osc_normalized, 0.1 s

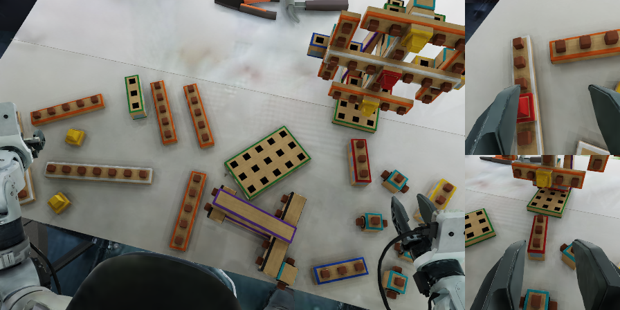R 296 -279 142, 90 29 -32, 30 -95 -1, 39. L 275 440 76, 62 49 -62, 46 -86 -22, 55. Camera 90 -33 687, 37 9 -92, 24 -97 0

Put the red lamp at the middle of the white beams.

[0.000, 0.000, 0.000, 0.000, 0.000, 0.000, 0.05, -0.072, 0.008, -0.044, -0.044, -0.046, 0.045, -0.35]
